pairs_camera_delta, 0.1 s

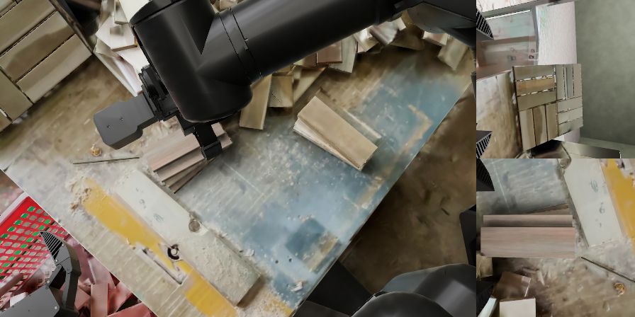R -72 -51 756, -1 25 97, -50 -84 21, 94. L -325 124 639, -53 -72 45, 83 -54 13, 94. Camera 825, 0 -25 -97

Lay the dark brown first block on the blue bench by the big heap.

R: position x=-1 y=+3 z=+2 rotation rx=-0.1 ry=+0.2 rz=-0.1
